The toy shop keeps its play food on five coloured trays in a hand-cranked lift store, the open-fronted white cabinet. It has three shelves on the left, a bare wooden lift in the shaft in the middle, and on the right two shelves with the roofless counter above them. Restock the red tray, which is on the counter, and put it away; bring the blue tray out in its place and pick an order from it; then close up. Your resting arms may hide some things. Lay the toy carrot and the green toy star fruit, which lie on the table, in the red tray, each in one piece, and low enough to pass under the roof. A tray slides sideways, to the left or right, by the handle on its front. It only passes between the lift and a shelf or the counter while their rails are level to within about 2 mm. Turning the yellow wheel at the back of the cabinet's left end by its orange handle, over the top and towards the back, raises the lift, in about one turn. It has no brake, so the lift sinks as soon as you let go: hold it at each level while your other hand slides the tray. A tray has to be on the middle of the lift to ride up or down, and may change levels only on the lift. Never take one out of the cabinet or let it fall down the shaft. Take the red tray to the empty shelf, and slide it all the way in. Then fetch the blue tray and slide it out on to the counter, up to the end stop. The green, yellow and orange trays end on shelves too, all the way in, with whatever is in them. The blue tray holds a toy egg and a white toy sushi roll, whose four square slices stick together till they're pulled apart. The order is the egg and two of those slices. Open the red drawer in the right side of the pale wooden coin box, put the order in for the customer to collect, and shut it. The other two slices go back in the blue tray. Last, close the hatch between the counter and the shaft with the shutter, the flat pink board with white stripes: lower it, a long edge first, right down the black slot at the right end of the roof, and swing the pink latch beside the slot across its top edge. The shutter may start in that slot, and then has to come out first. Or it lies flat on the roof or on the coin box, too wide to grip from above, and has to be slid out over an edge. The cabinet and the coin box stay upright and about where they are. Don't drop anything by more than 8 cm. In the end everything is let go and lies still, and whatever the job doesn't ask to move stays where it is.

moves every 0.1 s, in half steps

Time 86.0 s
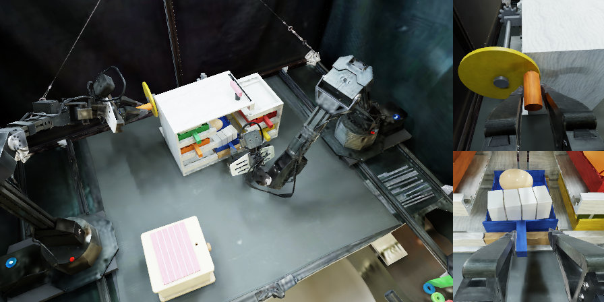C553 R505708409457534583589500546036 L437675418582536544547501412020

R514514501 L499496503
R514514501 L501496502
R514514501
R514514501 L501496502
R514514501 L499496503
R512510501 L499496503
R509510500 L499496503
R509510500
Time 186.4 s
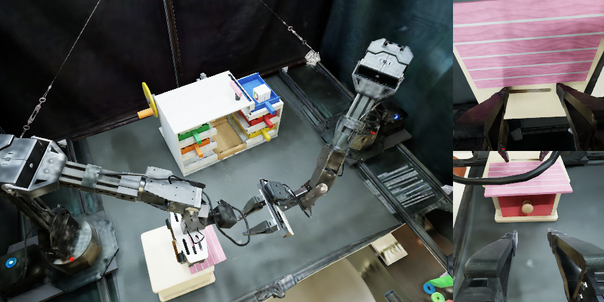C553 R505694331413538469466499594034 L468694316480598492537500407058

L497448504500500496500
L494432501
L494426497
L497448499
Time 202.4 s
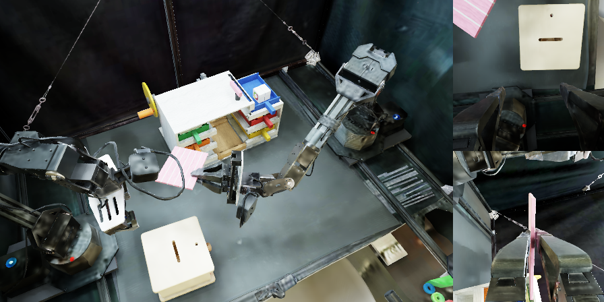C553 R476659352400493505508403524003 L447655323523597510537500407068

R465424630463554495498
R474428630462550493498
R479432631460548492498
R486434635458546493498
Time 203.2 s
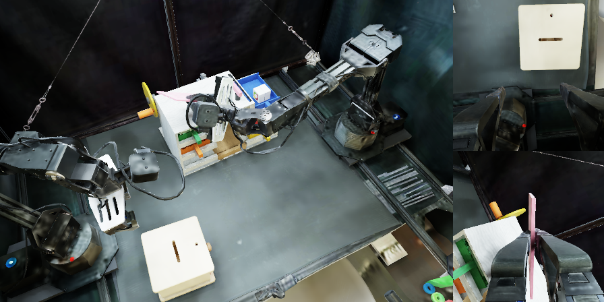C553 R473640396419522555519422559003 L447655323523597510537500407068

R516454632451538492498
R524458630447536494498
R530462629445536495498
R540470626443536494498
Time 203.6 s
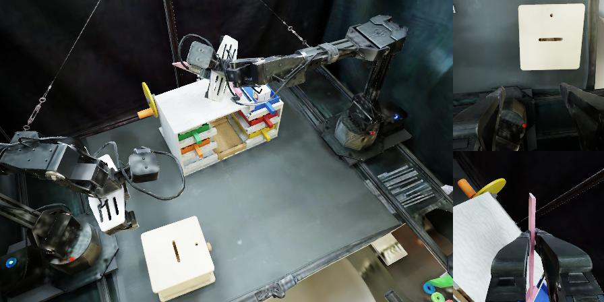C553 R479634419436546561530442576003 L447655323523597510537500407068

R546474620441534495498
R552482606437532497498
R556488597438530499498
R558496578436528500498
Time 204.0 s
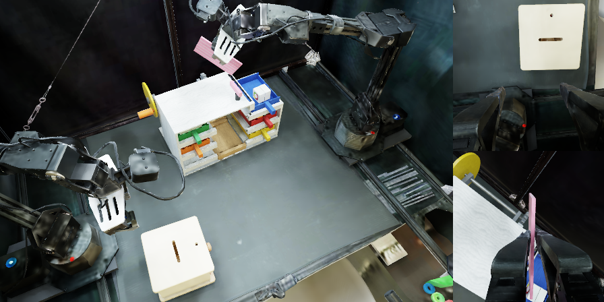C553 R490633437450571550545472585003 L447655323523597510537500407068

R556502567436528500498
R554514550436528500498
R550522539436526500498
R545528526436526500498
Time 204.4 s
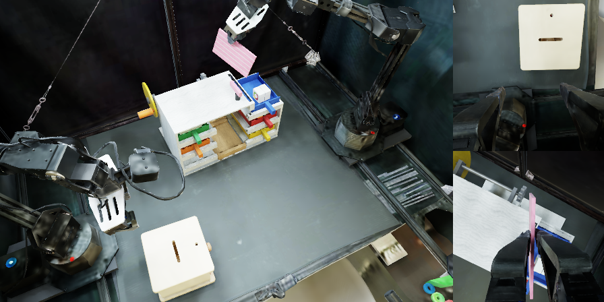C553 R501634444457586526559505581003 L447655323523597510537500407068

R540540520436528498498
R532544510437530497498
R526548506437532497498
R522550502439534496498
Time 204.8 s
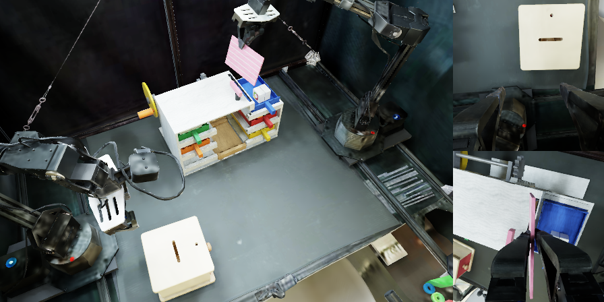C553 R508640445461592499573532560003 L447655323523597510537500407068

R515552503441534495498
R505538502461522496498
R498522508483512498498
R491512505493504499498
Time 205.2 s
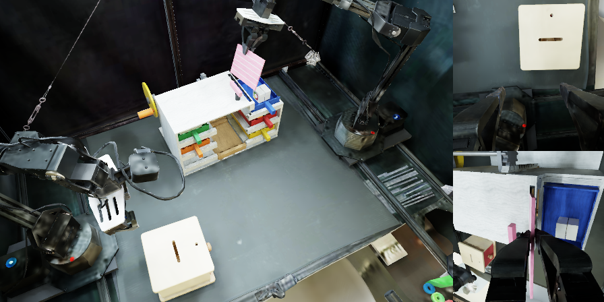C553 R511645445461591485580541543003 L447655323523597510537500407068

R492508506
R491510509
R491512509
R491512509
R492512511
R491508509
R491510509
R494510510
R492510511
R492510511
R492510511
R492510511
R492510511
R492510511
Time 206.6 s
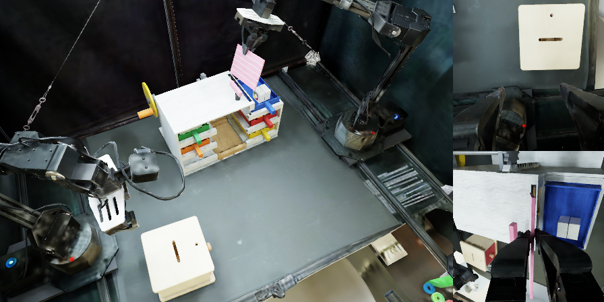C553 R511645445461591484580542543003 L447655323523597510537500407068

R491510509
R493510508
R494510506
R494508506
R492510506
R494508506
R494508506
R492510506
R494516501500498500498
R494526497
R495526498498498501498
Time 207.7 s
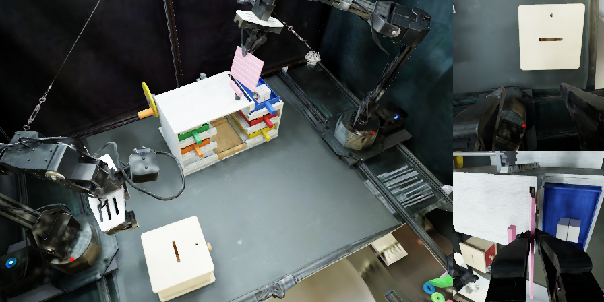C553 R510647445461591484580542542003 L447655323523597510537500407068

R497520499
R498512501
R502510504
R502510504
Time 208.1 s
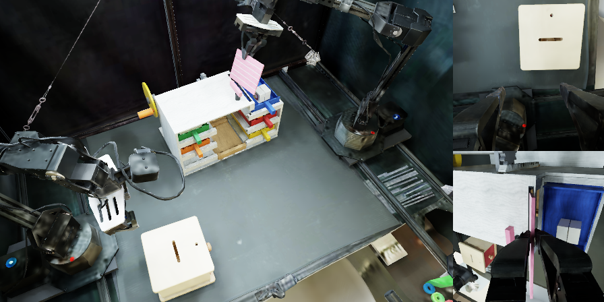C553 R511649444461590483580543542003 L447655323523597510537500407068

R503512505
R501506506504498498498
R497506506504500495498
R487506500510500481498
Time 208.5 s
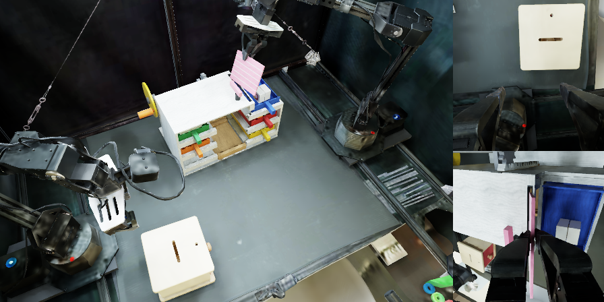C553 R511649444462591484580541543003 L447655323523597510537500407068

R476502497516500471498
R473506496521498466498
R473506496520498469498
R477508499517500473498
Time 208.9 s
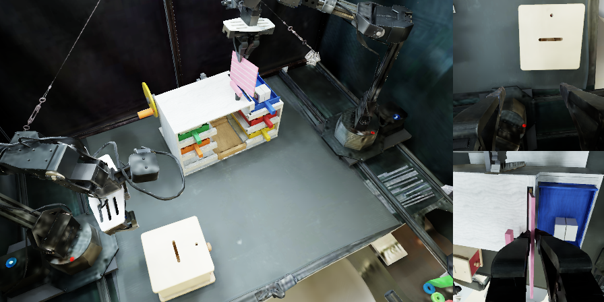C553 R507649442479598493586522547003 L447655323523597510537500407068

R483504502511500483498
R486502503510500485498
R484504504510502485498
R483502502512500484498
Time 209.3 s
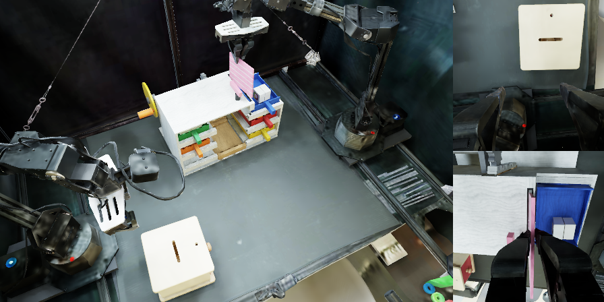C553 R505650442488599499587511548003 L447655323523597510537500407068

R482502500513500482498
R485502501512502484498
R488502502509502491498
R493500504
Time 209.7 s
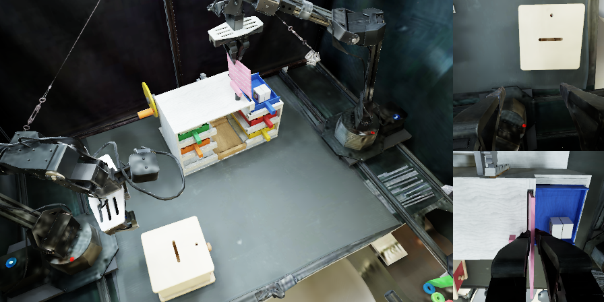C553 R503650441496600504588501548003 L447655323523597510537500407068

R493500504
R495498503
R495500503
R496500505
R495500503
R496500505
R496502505
R496498505
R496500505
R495500503
R496498505
R496498505
R496500505
R495500503
R496498505
R495498503
R495500503
R495502503
R495500503
R495498503
R496500505
R496500505
R495500503
R498502501514502506498
R501504497526502515498
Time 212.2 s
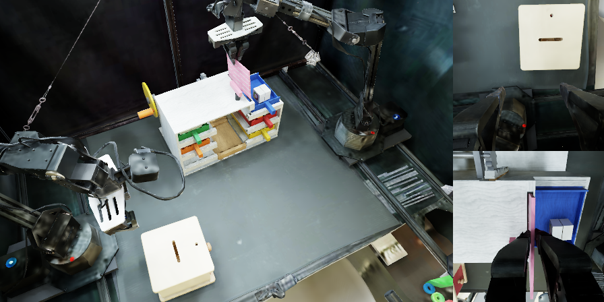C553 R503651441495600508588500547003 L447655323523597510537500407068

R504502495529500516498
R504502495526500515498
R504502498522502511498
R503504501516502509498
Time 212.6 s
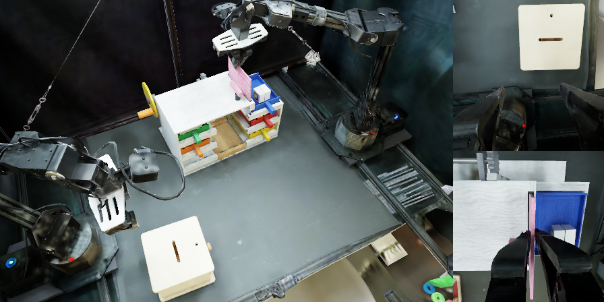C553 R504652439488597521588501547003 L447655323523597510537500407068

R502506504511500508498
R503506505508500507498
R500512504505500504498
R501512506
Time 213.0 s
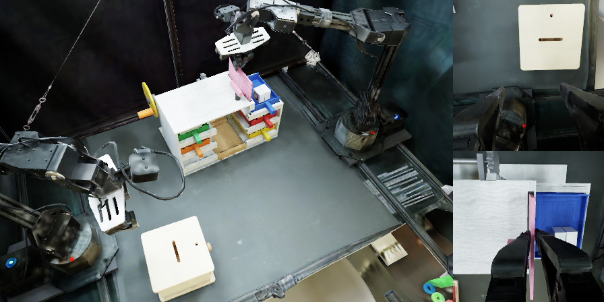C553 R505654438485596524588502548003 L447655323523597510537500407068

R501514506
R501512506502502504498
R501512506
R500512504
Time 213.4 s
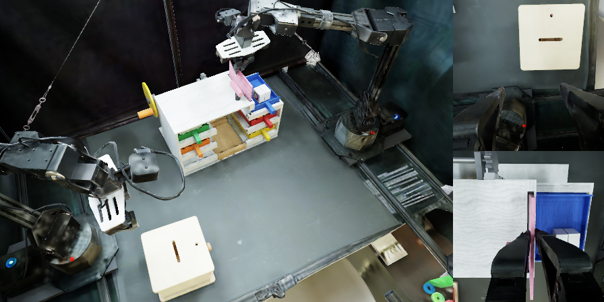C553 R505656438484596524588503548003 L447655323523597510537500407068

R500512504
R500512504
R498512505
R500512504
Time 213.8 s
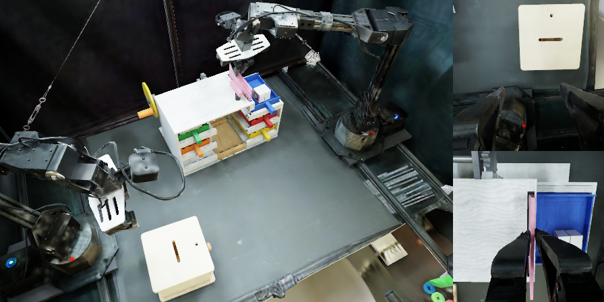C553 R505659438484596524588503548003 L447655323523597510537500407068

R500510504501500502498
R500510504
R500514504
R500514504
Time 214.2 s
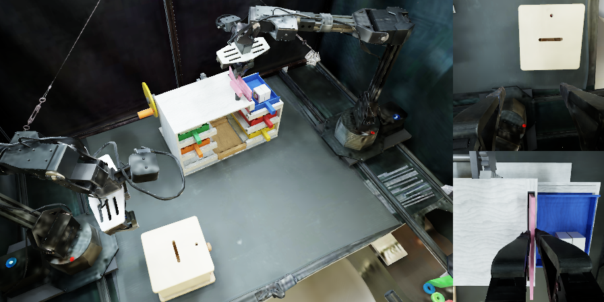C553 R505661439483596524588504548003 L447655323523597510537500407068

R501516506
R502514504500500500498
R500514504
R501516506
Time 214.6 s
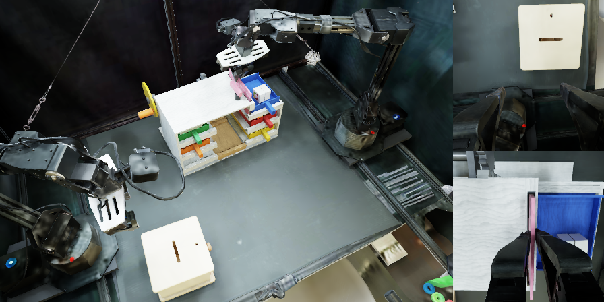C553 R505664439483596523588504548003 L447655323523597510537500407068

R503518505
R503518505499500498498
R502516504
R502518504
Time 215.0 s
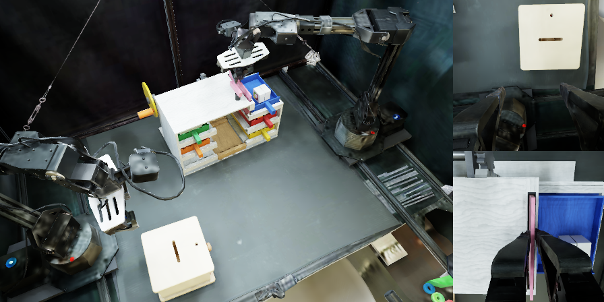C553 R505665439482596523588505548003 L447655323523597510537500407068

R502516504
R502512504
R503512505
R503512505
R505512504
R504512503
R504512503
R504512503
R503512505501502497516
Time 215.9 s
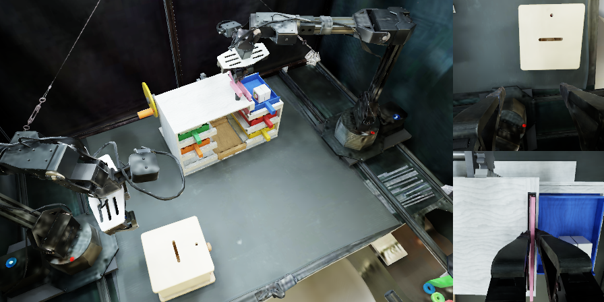C553 R505666439481596523588506548005 L447655323523597510537500407068

R502512504501502497516
R503510505501502497511
R500506504
R500506504
R498506505
R498506505
R496476505
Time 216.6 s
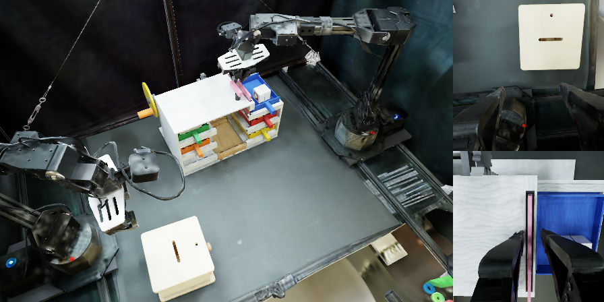C553 R505666439483596522588505547018 L447655323523597510537500407068

R494448506
R485438490495500496495
R476446472490500490495
R468462453483502482491
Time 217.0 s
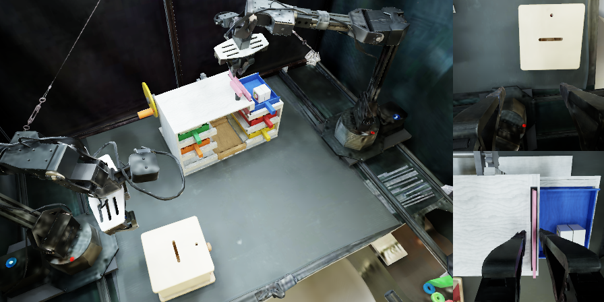C553 R504657436487598518589503545011 L447655323523597510537500407068

R466476445482502480493
R469486446483500482500
R474498455489500488496
R478508464494500492500
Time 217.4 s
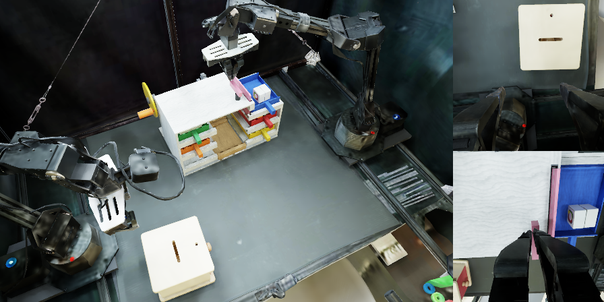C553 R500655428498600509589498545000 L447655323523597510537500407068

R481512469495500496500
R484510474
R490510485
R493514490
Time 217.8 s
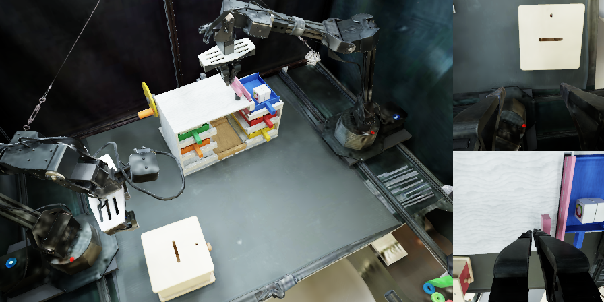C553 R498656425499600507589497545000 L447655323523597510537500407068

R494516497
R497520495
R500518496
R500516496
